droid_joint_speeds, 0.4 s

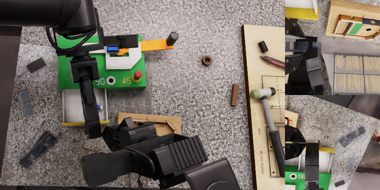R joints -43 -41 87 -142 38 60 64, 254 22 96, 15 39 -91, 82 47 33, 1. L joints -78 21 -118 -65 72 52 -83, 253 58 84, -81 -47 -34, -29 -17 94, 33. Camera 142 55 866, 28 -9 -96, 30 -94 18

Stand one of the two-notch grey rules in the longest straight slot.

[0.03, -0.14, -0.12, -0.05, -0.14, 0.08, 0.09, 1.00, -0.04, -0.03, -0.04, 0.13, -0.09, -0.04, -0.18, 0.67]
